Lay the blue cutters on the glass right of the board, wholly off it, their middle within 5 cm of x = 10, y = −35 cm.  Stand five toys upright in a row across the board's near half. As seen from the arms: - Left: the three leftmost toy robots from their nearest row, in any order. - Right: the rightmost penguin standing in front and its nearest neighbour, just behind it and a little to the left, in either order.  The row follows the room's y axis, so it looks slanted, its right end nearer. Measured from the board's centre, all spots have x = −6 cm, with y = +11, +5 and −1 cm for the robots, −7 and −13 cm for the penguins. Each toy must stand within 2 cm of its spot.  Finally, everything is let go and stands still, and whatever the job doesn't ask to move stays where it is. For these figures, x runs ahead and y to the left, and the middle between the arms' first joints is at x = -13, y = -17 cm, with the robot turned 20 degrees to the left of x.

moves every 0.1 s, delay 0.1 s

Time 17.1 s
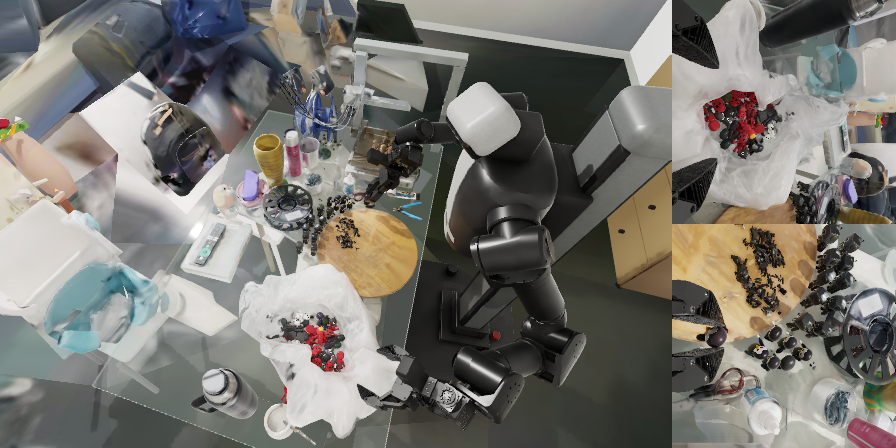C556 R531772459450587500500500600022e630717497 L516740299432559544554500584093e630720312

R525500479500498500490
R529501476
R520501483
R520501483499498500490
R524500481
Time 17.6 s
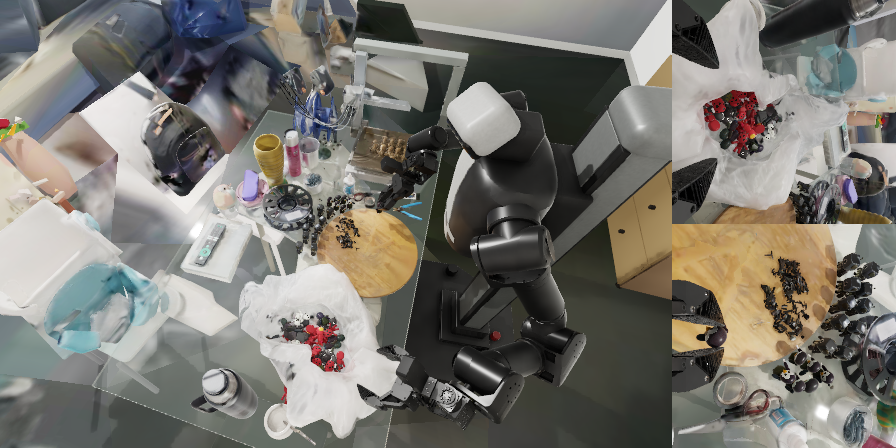C556 R541772451449586500498499600022e639717494 L516740299432559544554500584093e630720312

R531501474499498499490
R520501483
R518504484
R519505484500499500490
R521505481e512493500
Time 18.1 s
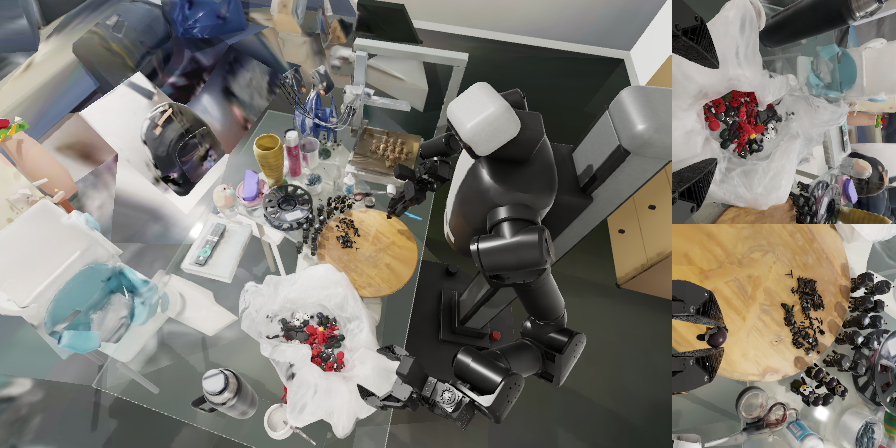C556 R553773441450587498496500600022e647715491 L516740299432559544554500584093e630720312

R514508488e508493503
R512511491
R510510492
R506509496
R503509498
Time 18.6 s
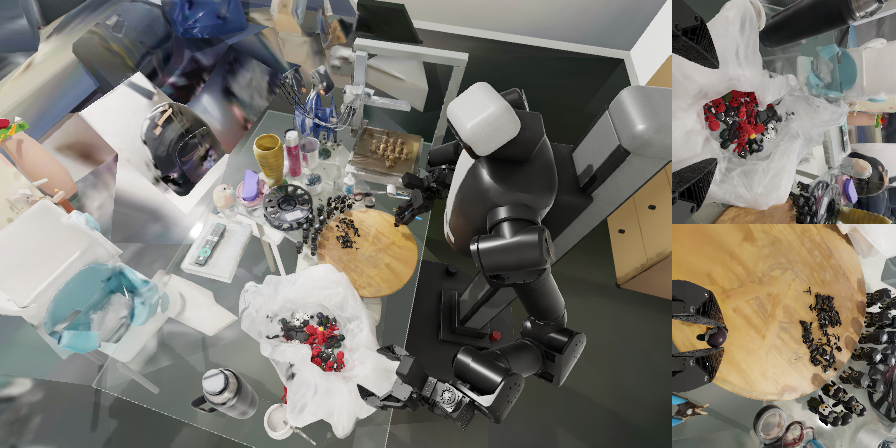C556 R557777437450587497495500600022e651713491 L516740299432559544554500584093e630720312

R503509499
R503508499500499500490
R502507500
R503507499
R502506499
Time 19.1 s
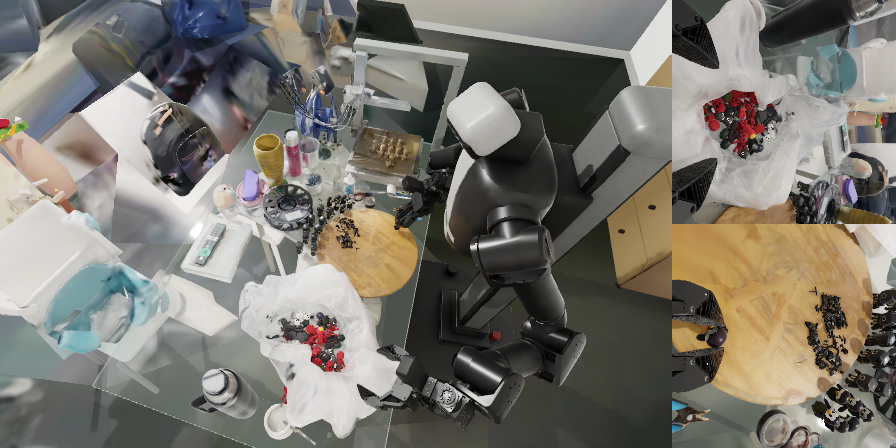C556 R558781437450586497495500600022e651712491 L516740299432559544554500584093e630720312

R502506499
R501503500
hold
hold
hold
R501500500500500500514
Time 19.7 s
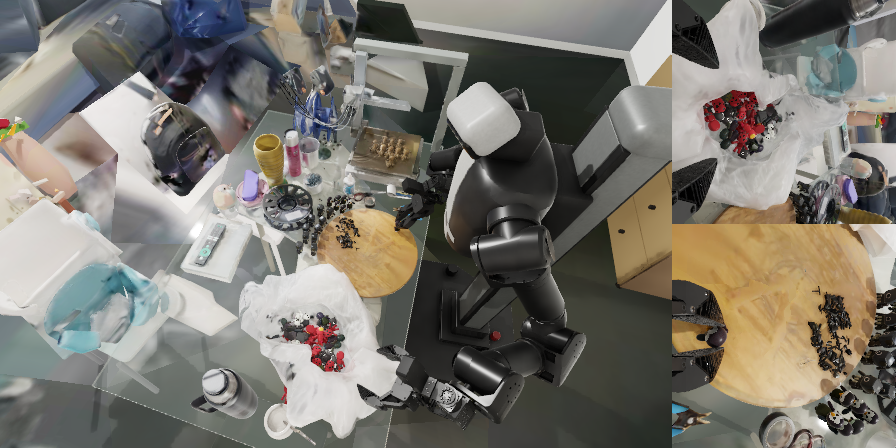C556 R558782436450586497495500600022e652712491 L516740299432559544554500584093e630720312

R501500500500500500511
R500500500500500500508
hold
hold
hold
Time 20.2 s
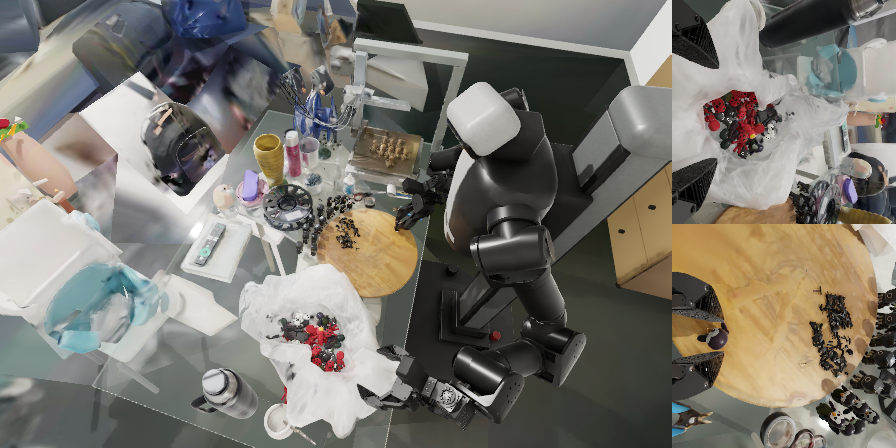C556 R558782436450587497495500600032e652712491 L516740299432559544554500584093e630720312

hold
R500489500
R500478500
R496477502
R494481503
R491486506501501501500
R488489507501502501500
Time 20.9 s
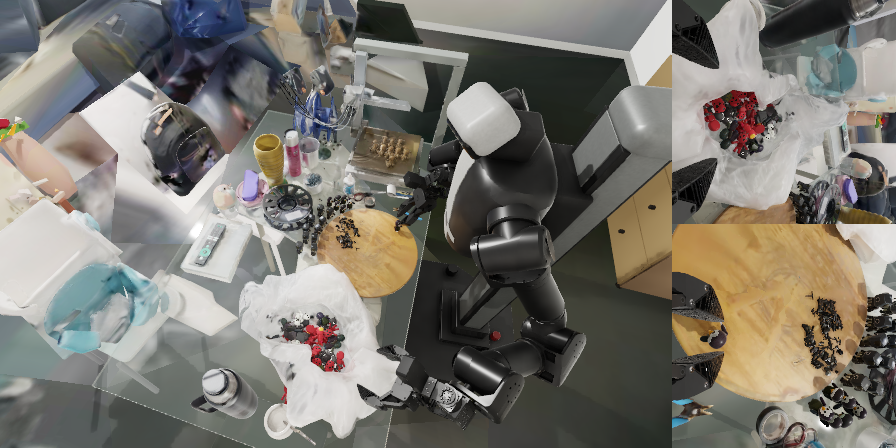C556 R558773437451587497494500600032e650713491 L516740299432559544554500584093e630720312

R480493513500503501500
R472496518500504501500
R467500524501506501500
R467502523500506501500
R467504523501506500500e475508505
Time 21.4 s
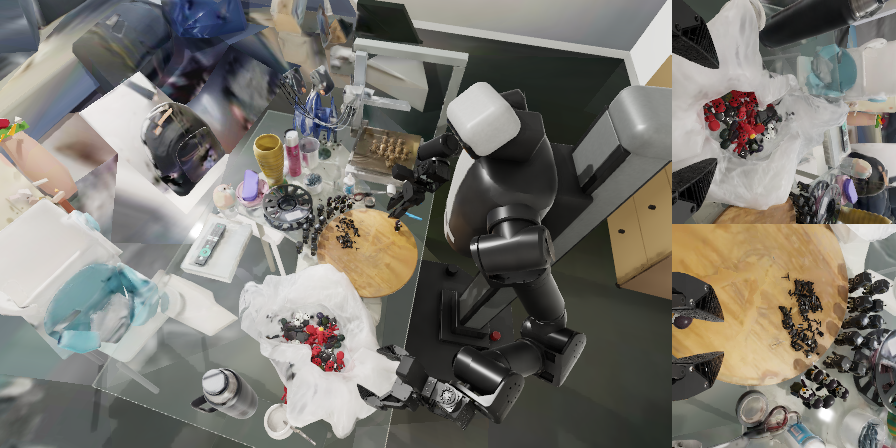C556 R546772445450587500501501600032e642718491 L516740299432559544554500584093e630720312

R479502515501504500500e483504504
R479501514500503501500
R475504517500504500500
R468504523501506501500
R479501513500504501500
